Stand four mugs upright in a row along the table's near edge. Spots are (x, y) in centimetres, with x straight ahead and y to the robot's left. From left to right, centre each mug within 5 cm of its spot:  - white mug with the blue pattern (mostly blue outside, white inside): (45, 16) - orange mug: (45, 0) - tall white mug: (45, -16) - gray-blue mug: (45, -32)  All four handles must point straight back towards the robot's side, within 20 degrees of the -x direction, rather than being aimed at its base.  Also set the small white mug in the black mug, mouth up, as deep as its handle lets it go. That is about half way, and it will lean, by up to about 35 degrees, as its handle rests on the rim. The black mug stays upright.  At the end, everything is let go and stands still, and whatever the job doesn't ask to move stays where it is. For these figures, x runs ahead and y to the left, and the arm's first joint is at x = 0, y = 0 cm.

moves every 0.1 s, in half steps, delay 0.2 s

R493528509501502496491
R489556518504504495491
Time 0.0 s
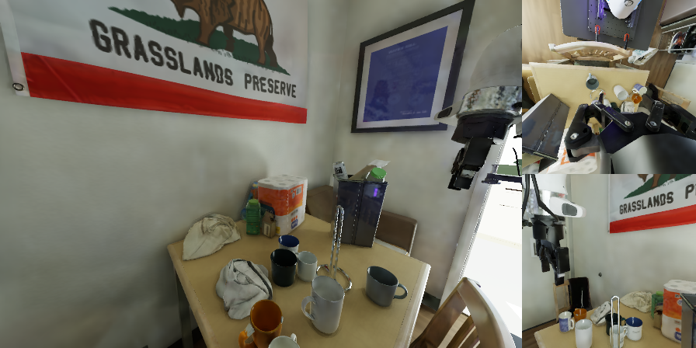C513 R614531341477597490431476432088e676465237

R482582526505506491493
R485570525505506491500
R486574527507506490491
R487576532509508490491
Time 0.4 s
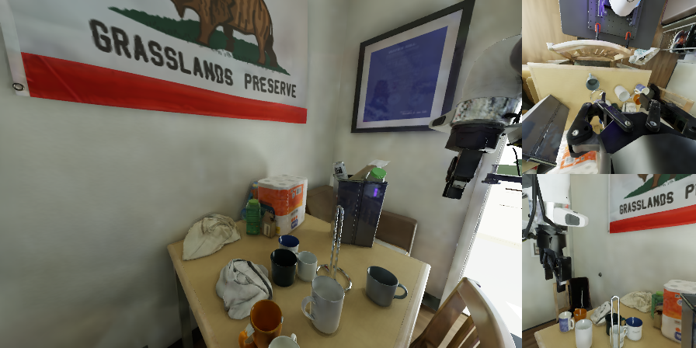C513 R612537342478597490430477433078e675464239

R486586535510508488494
R490566528507506490500
R490570528507506490490
R489574532507508490490
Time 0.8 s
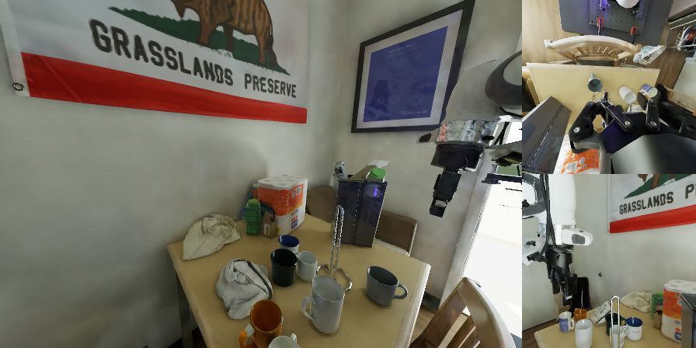C513 R609550346482598492427482434069e671462243

R486584535510508488493
R490568528507508490500
R489572530507506490491
R486574534508506488491
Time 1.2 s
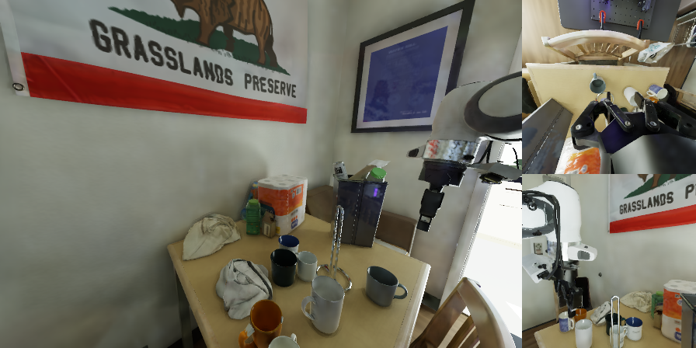C513 R608559349486599494425485435059e667461248

R485584537510508488493
R488566528507506490500
R487572530507506490491
R487574532507506490491
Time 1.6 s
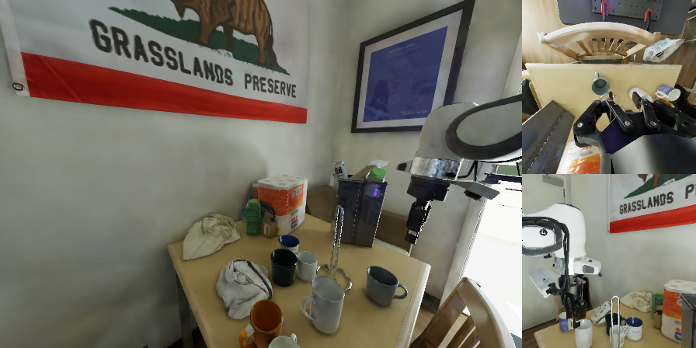C513 R605570352490599496423490437050e662459254

R486584535510508488494
R488568528507506490500
R487572530507506490491
R484576533507506490491
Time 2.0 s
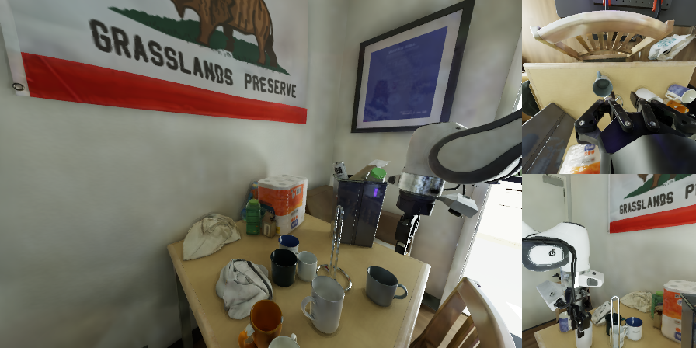C513 R603580355494600498421494439040e655459262

R483582537507506490493
R484566533507504490500
R484562533507504491500
R484552535507504491500
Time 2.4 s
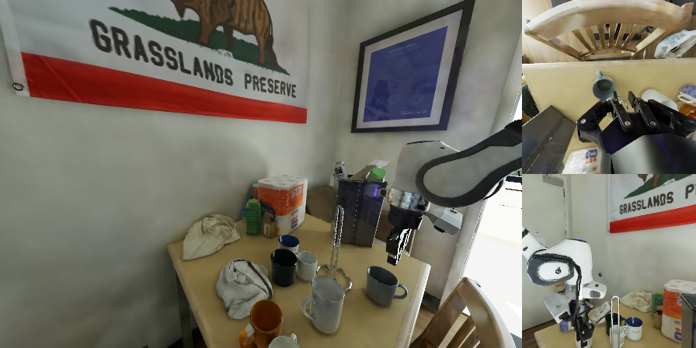C513 R602592358498600500419498441031e649460270

R486542534506504493500
R487536532506504493500
R487532530505504495500
R488528528505504495500
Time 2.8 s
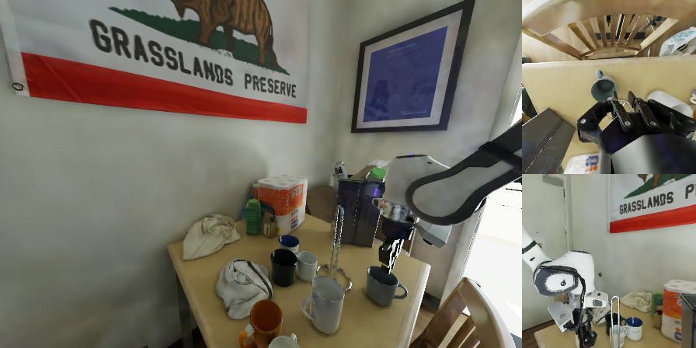C513 R600600360502600501419502442031e643461277

R490524526505502495500
R491522524505502495500
R491520524505502495500
R490518522505502497500
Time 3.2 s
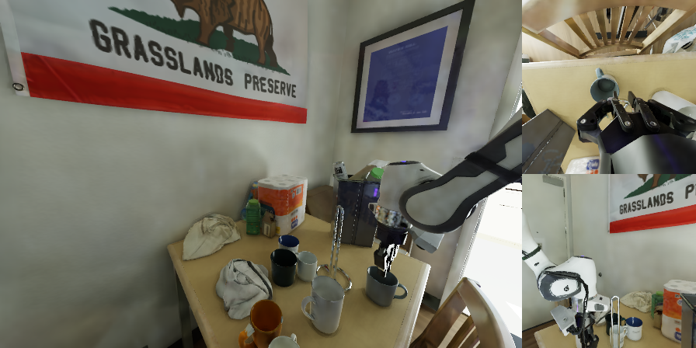C513 R600604361504600501418504443031e640463281

R490518522
R492512521
R493508519
R493502517
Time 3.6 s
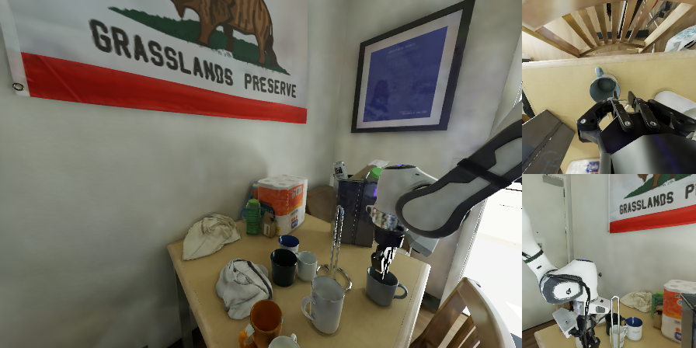C513 R599607362505600502418505443031e638464283

R493500517
R494498515
R494498515
R497500512
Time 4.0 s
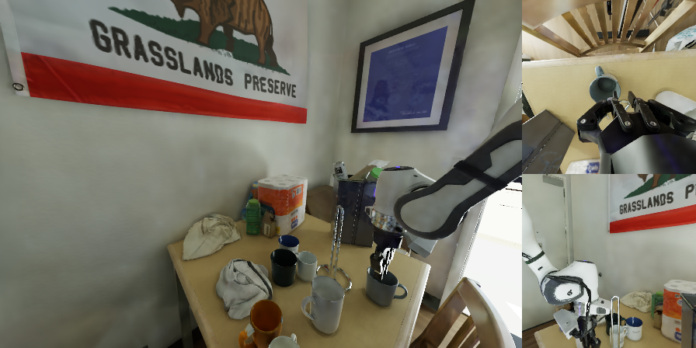C513 R599607363505600502418505443031e637464284

R498502508
R501502504
hold
hold
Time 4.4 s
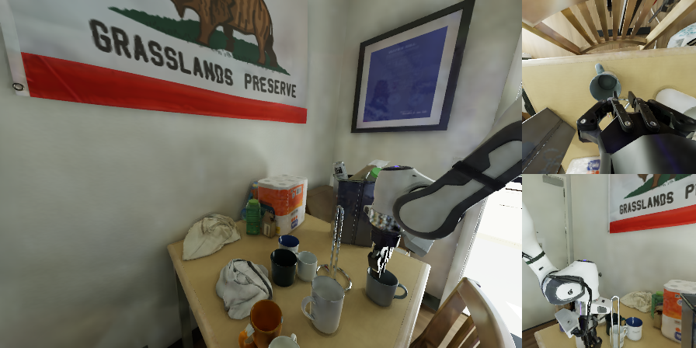C513 R598607364505600504418506444031e636465284

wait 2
R502528501
R502558501
R502586501
R502576499
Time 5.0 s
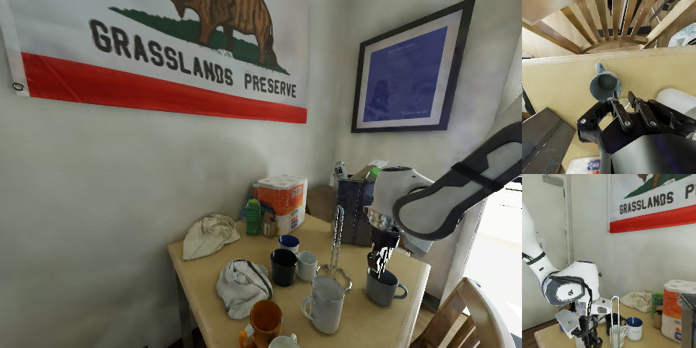C513 R598609365505600504418507444031e636465286

R501564496
R499548498
R498526501
R497514503
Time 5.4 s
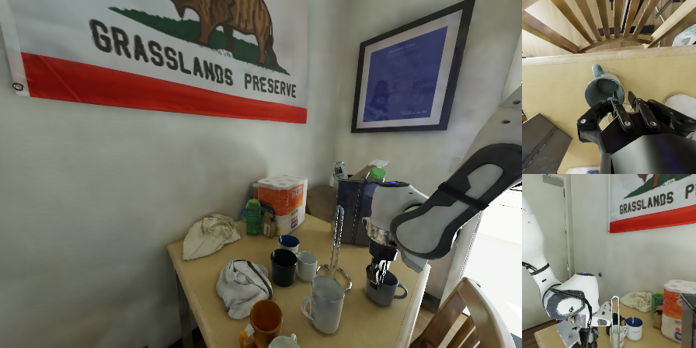C513 R599619365506600504418507443031e631469292

R498504501
R496500501
R496500499499502502490
R496500499499502502490
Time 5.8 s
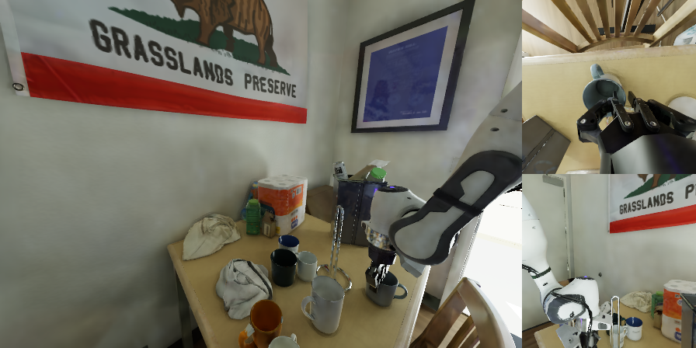C513 R599622365506600504418508443031e629471294

R498502499498502501472
R499502498498502499480
R499502498498500499483
R501500498498498499493
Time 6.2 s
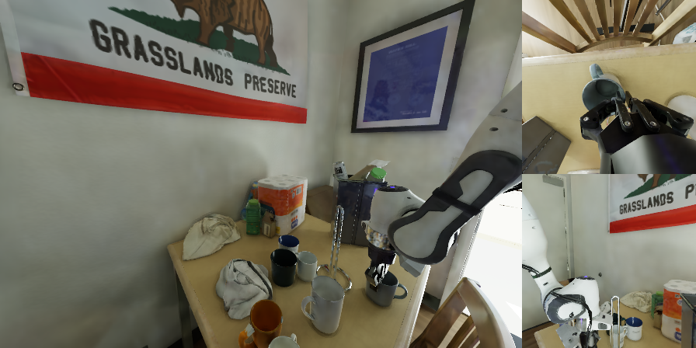C513 R598622365506600504417507444012e629471294

R501500498498498499493
R501500498498498499493
hold
hold
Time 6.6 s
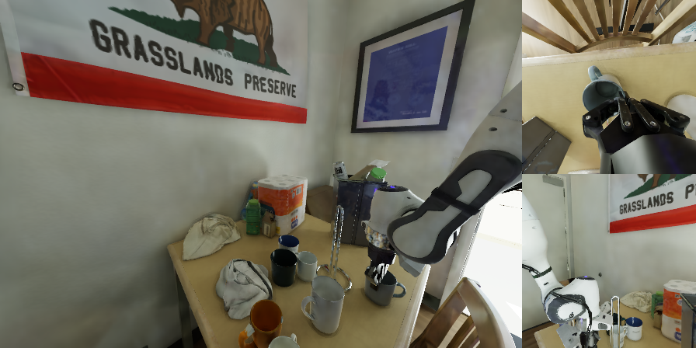C513 R598622365505600504417507444006e629471294

hold
hold
R502484499
R502468499
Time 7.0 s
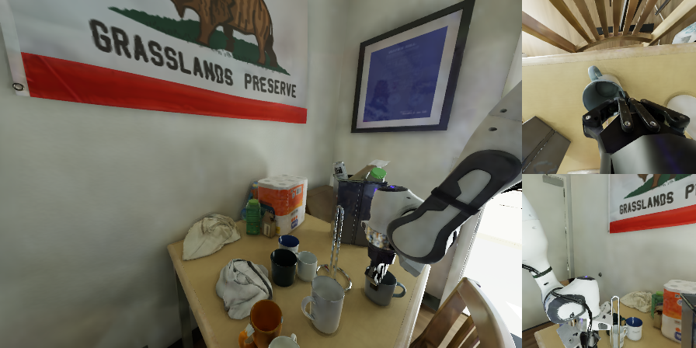C513 R598622365505600504417506444006e629471294

R531440515500508500493
R559416534502514501493
R581416550504520501493
R592428557504520501493
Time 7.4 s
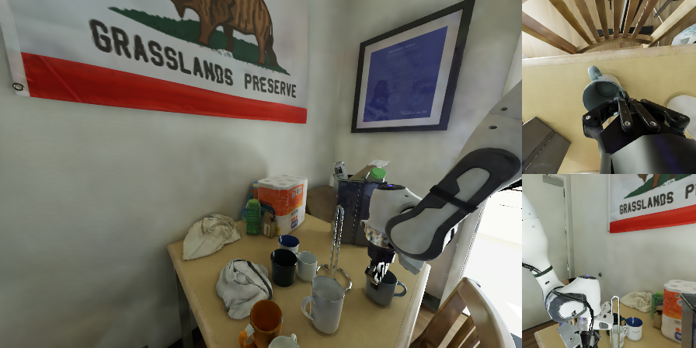C513 R599620366506600502417507445006e630470293

R592448556504520501493
R564466537502514501493
R557480539501514502493
R556488545501514502493
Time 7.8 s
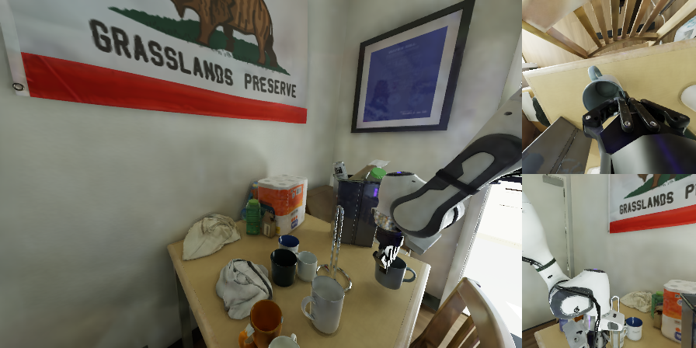C513 R612613374507600502412507453006e636468292

R567494557502516501493
R555496549502512501493
R558504552502514499493
R554510551502514501493
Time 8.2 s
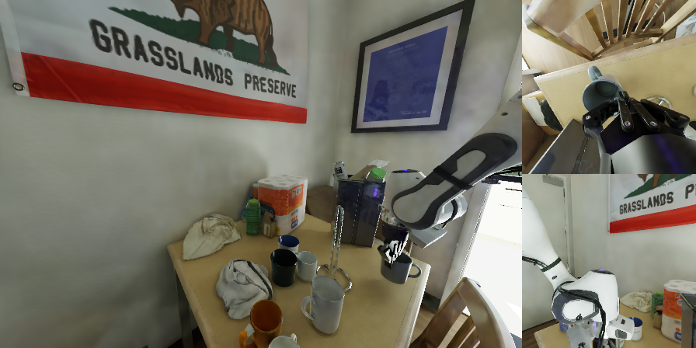C513 R620612379506600502409506460006e637468294

R554512551502514501493
R552510550502512501493
R540504541502508499493
R532502534502506499493
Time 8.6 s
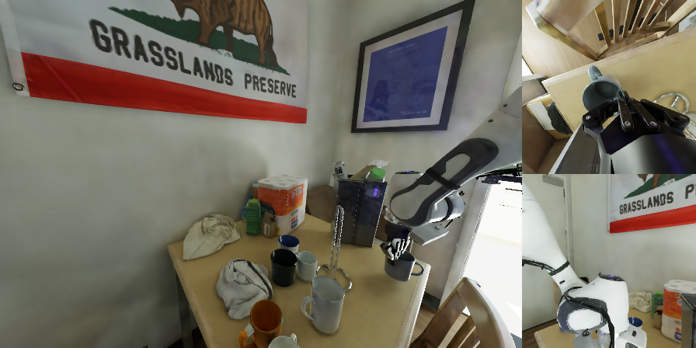C513 R628615385506600501406506466006e637471298

R527500529502506499493
R524500526
R524498526
R524498524502504501493
